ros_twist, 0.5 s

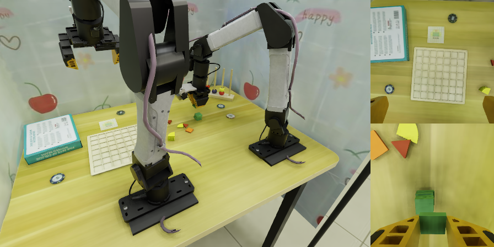R 301 -73 74, 9 5 -99, 100 0 9, 24. L 274 281 312, 47 2 -88, 2 -100 -2, 94. Camera -331 327 474, 73 -40 -56, -48 -88 0

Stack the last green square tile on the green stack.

right_twist: {linear: {x: -0.009, y: -0.004, z: -0.035}, angular: {x: -0.05, y: 0.09, z: 0.02}}
right_gripper: {position: 0.019}
left_twist: {linear: {x: 0.000, y: 0.000, z: 0.000}, angular: {x: 0.00, y: 0.00, z: 0.00}}
left_gripper: {position: 0.094}
